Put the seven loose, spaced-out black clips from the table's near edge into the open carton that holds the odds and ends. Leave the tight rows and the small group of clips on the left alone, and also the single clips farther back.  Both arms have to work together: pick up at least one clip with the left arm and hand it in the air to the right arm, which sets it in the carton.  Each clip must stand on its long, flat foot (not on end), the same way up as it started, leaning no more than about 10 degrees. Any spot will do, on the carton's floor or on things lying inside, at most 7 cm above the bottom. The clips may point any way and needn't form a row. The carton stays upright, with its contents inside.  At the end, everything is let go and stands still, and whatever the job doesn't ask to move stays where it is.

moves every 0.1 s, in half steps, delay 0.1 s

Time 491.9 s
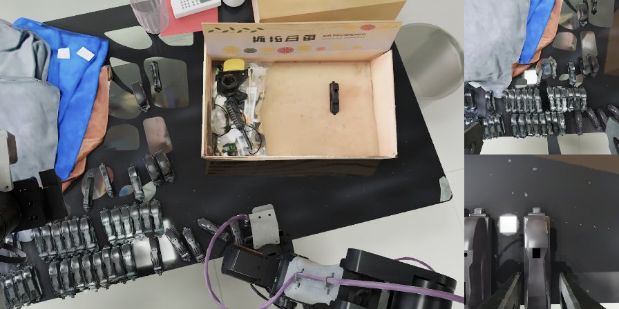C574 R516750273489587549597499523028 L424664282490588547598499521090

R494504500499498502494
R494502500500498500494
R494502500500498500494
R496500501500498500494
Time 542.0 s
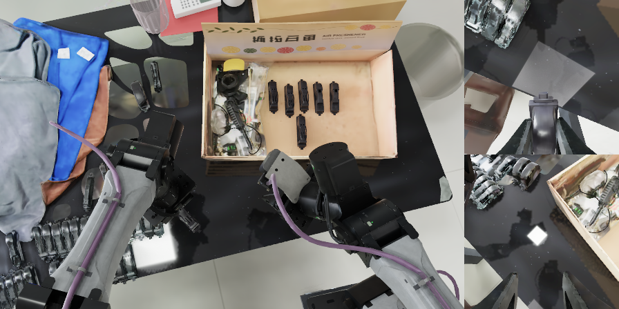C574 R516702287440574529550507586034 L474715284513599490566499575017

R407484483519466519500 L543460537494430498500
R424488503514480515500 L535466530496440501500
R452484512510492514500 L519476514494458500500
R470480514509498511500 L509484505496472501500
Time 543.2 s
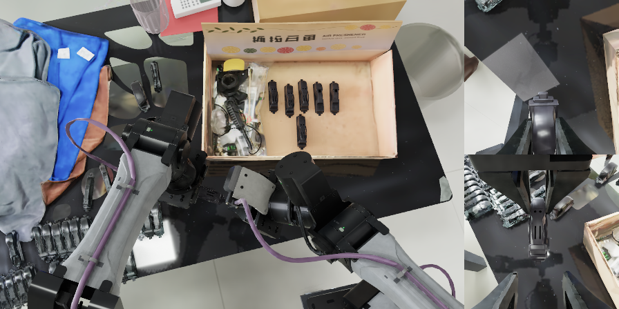C574 R501701284429566523532502595034 L482710291516599494532501595017

R498494499 L500496500
R498496499 L499496502
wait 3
R487506502501500503500
R475514505
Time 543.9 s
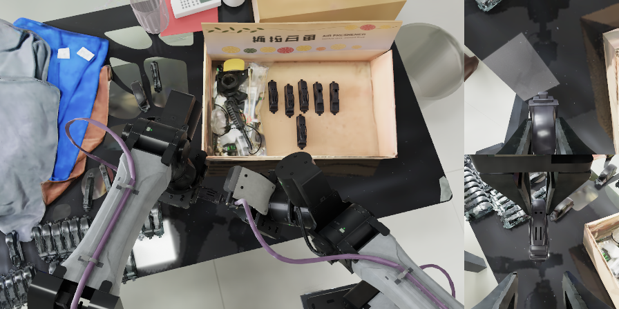C574 R501701284428566523532502595034 L482709291516598494532501595017

R463528509
R462542515501506498500
R469546517501508498500
R472538521503508499500
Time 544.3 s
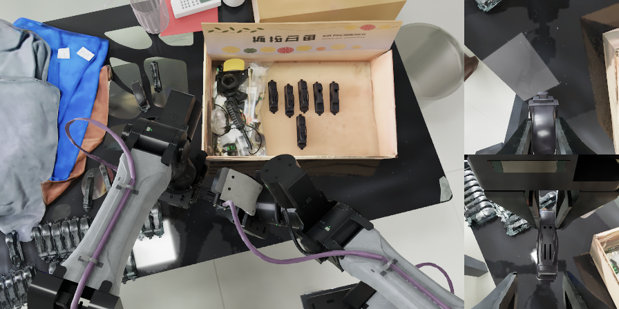C574 R495704284427565521529502596034 L482709291516598494532501595017

R481526521503508499500
R486522519503506499500
R493516515
R498512512
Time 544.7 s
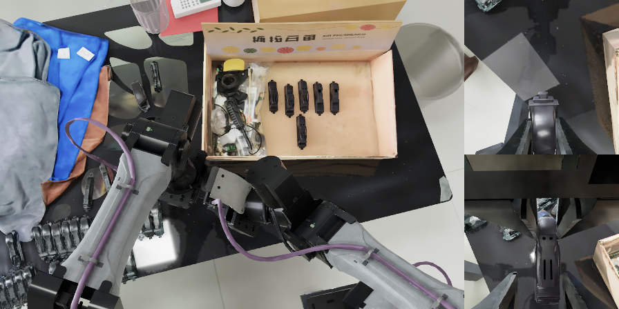C574 R491707286427565522531502595034 L482709291516598494532501595017

R501512509503504499495
R503512505501504498495
R503514505501504496494
R506516502499502496494
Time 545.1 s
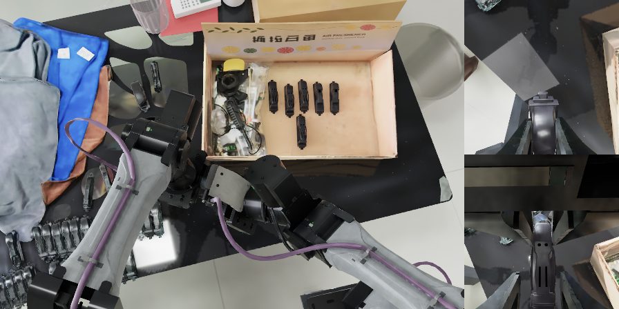C574 R490707287426563524532501595029 L482709291516598494532501595017

R504514499499502497494
R504508499499500497494
R502502501500500500494
R499500502500500500494
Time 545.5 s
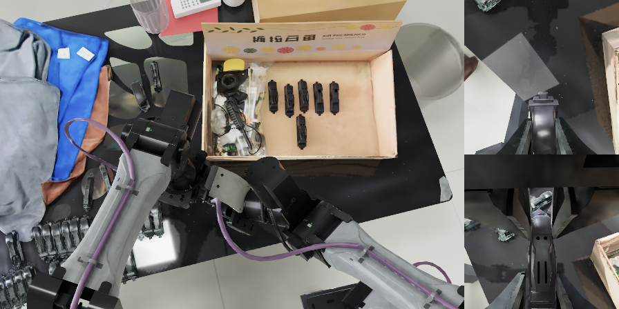C574 R491709287428565524533501595020 L482709291516598494532501595017

R500500500500500500494
R500500500500500500494
R500500500500500500495
R500500500500500500495
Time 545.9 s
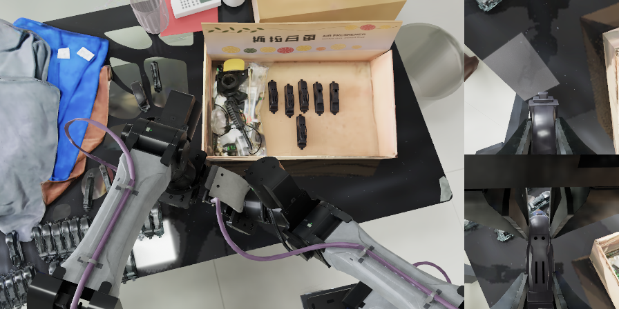C574 R491709287428565525533501594017 L482709291516598494532501595017

R500500500500500500507
hold
hold
hold
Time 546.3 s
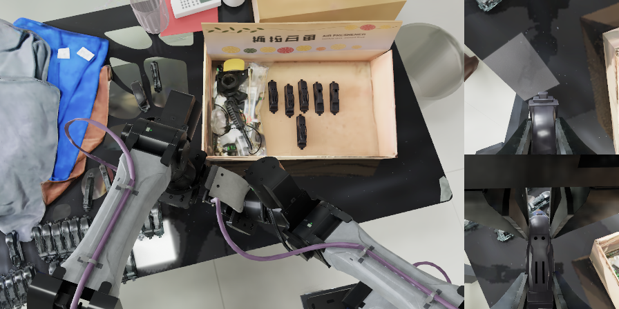C574 R491709287428565525533501594017 L482709291516598494532501595017

L500500500500500500525
L502500501500500500525
L500500500500500500516
hold
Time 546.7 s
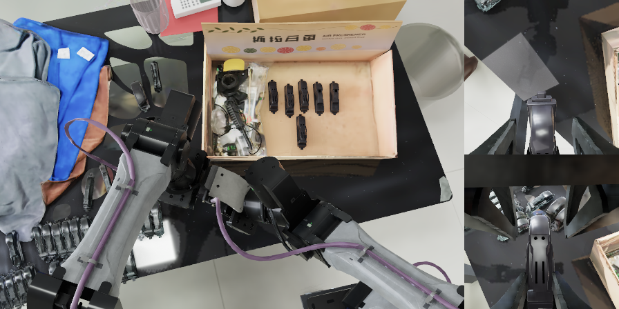C574 R491709287428565525533501594017 L482709291516598494532500595041

hold
hold
R510500507500504500500 L494480498
R520502515500510500500 L490458499
R543508530500522500500 L466434495
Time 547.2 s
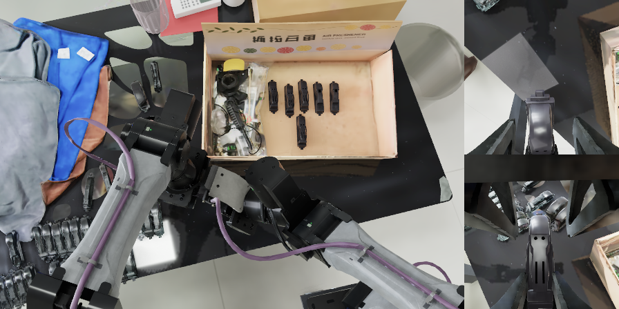C574 R491709287428565525533501594017 L482708292517598495532499595042

R563510545500532500500 L441424487
R586508565501544503500 L402438471492502504500
R599506578503552503500 L379454457491504503500
R613508587505558504500 L381472451488506505500
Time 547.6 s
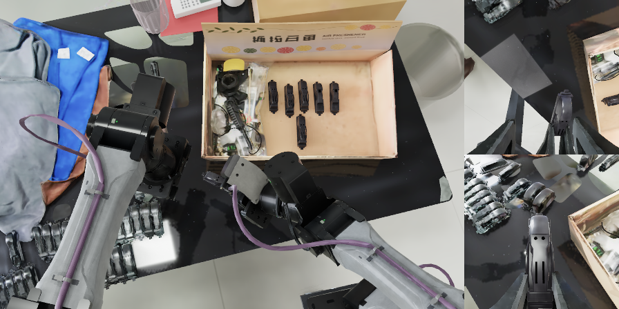C574 R502712294434567535548502587017 L473696293518598499529495596042

R618512590506562502500 L393482455489508503500
R623512594506564502500 L420490462489512503500
R622510598506566502500 L436494469491512501500
R626514599506566502500 L463496478493510502500
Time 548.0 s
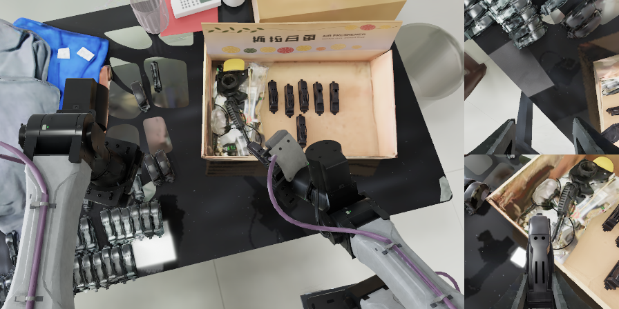C574 R521716308449566555575502567017 L456692289518598497528498596042

R626518597504566501500 L480498483495508503500
R628514598506568500500 L494500487495506503500
R630510600506568500500 L495500490497504503500
R629502608511568499500 L495500490497504503500
